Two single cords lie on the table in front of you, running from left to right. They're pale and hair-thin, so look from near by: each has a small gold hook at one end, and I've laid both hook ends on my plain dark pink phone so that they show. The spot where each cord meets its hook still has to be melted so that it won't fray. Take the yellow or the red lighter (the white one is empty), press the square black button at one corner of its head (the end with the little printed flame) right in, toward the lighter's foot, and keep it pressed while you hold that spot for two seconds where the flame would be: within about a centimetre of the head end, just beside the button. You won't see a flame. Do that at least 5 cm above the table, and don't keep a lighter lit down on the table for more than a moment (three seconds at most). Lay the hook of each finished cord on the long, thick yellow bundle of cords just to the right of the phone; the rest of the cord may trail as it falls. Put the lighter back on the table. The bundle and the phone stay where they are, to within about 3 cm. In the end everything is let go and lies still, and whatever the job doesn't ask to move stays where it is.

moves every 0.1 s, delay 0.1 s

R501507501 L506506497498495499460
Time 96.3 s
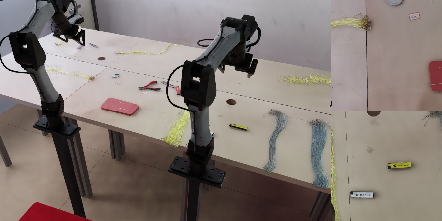C535 R571633513519588543591501459098 L394633586519588544591501458098

R503515501499500501500 L512511494497490499460
R505523502498500501500 L521519491495483498463
R506525503499499500500 L523520490495477498482
R508528504499499499500 L523520490496471497491
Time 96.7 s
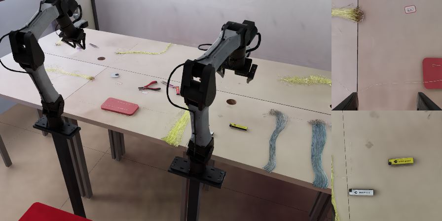C535 R572640513516591539591502459098 L400638583517591538593499463047

R510530505499499498500 L522520491496467497500
R511531506500498498500 L522521492496465497500
R513531507500498497500 L522523493495465497500
R513532507500498498500 L522526494494464497500
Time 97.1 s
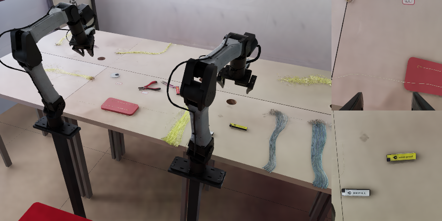C535 R573653513513593534591502459098 L410646578509593535599496485043

R513532508500498498500 L522527493494465498500
R514535508499498498500 L523526492495465498500
R514537509498498499500 L523526491495466498500
R514538508498498499500 L523526490494466498500
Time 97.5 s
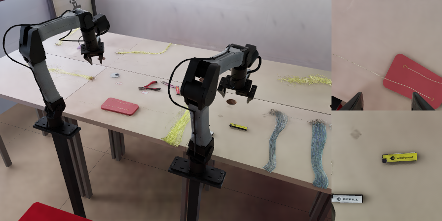C535 R575665514512594532591502460098 L420655574502596528599494514043

R514538508498499499500 L523527490494466498500
R513538507498499498500 L524527489493467499500
R513538508498498498500 L525527487493467498500
R514538508498498499500 L526526486493468498500
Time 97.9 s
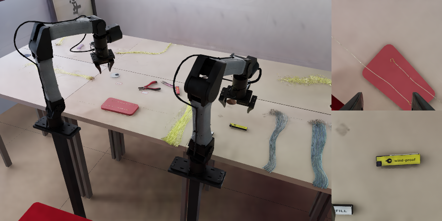C535 R578678515510596527592501460098 L429664571496598521590495542043

R514536507498498499500 L526524486493469497500
R511525506 L518515489494476498500
R509520505 L516512491495479498500
R508516504500499498500 L515508492496481498500
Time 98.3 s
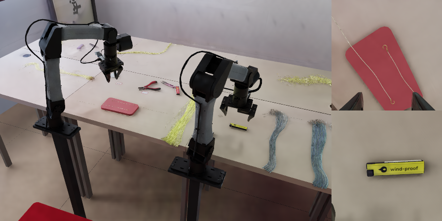C535 R581689516509597524592501461098 L437672567493599513577497564043

R507517503 L515509492496483498500
R505516501498499500500 L513509492496485499500
R504511501 L508505494496489499500
R503510500 L506503494497491500500
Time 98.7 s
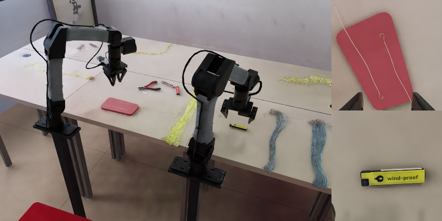C535 R582693517510597524592500461098 L441676566493599509566498575043

R503509500 L506502495497492500500
R502511499 L506503494497493501500
R502512499498499501500 L506504494497493501500
R502512498 L505504494496493501500
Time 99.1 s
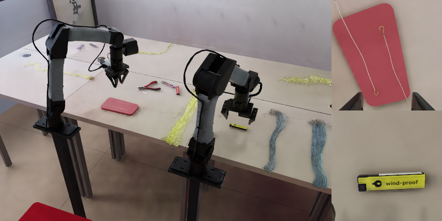C535 R583695518510597524592500461098 L444678565494600507561498579043

R502511499 L505503495497493501500
R502508498 L503502496497495501500
R501506498 L501500496498497501500
R500505498 L499499496498498501500
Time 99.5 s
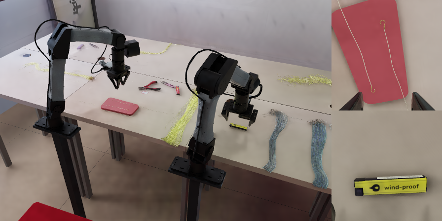C535 R583697518510597523592500461098 L445679564495600505557499582043

R500504498 L498498497
R499504497 L498499496498499502500
R499504497 L497499496498499502500
R499504497 L497499497498499502500
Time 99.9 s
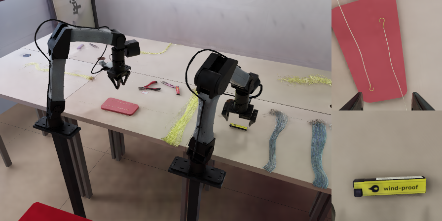C535 R583697518510597524592500462098 L446679564495600505556498583043

R499503498 L497499497498500503500
L497499498
L497500498
L497500498
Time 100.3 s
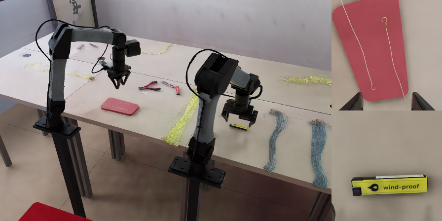C535 R583698517509597523592500462098 L446679564494600504556500583043

hold
hold
hold
hold
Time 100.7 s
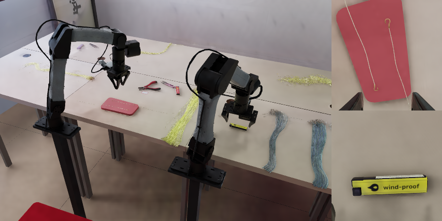C535 R583698517509597523593500462098 L445679563493600503556502583043

R500503500 L498510503501499499493
R501506500 L497520506501498499493
R501508500 L494534509501496499500
R502509500 L495540512501496498500
R502506501 L498532514502496497500
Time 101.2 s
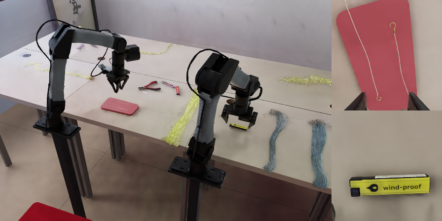C535 R583700517509597522592500462098 L443685563491600502555504583036

R502505502 L500530515502496497500
R503505503 L502528514502497497500
R502506503 L499529512502497498500
R502505502 L499523510502497498500
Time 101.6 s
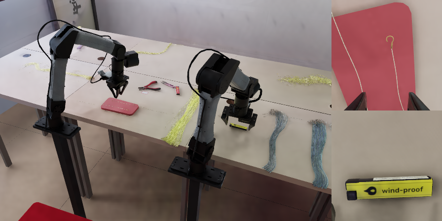C535 R583702516509597522592500462098 L442694565491600502552503585036

R502504502 L500519509502498498500
R502503502 L501517508502498498500
R502503502 L499518507
R501503502 L497517506
